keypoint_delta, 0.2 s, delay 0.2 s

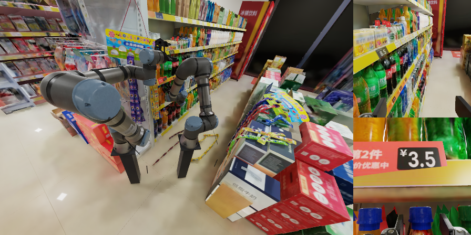R -101 554 1228, -74 -39 55, 59 1 81, 50. L -33 207 946, 38 19 91, 92 0 -38, 88. Camera 1346, 6 63 77, 100 -9 0

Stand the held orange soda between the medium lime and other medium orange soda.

R529494480495503495499502503 L500500500500500500500500500
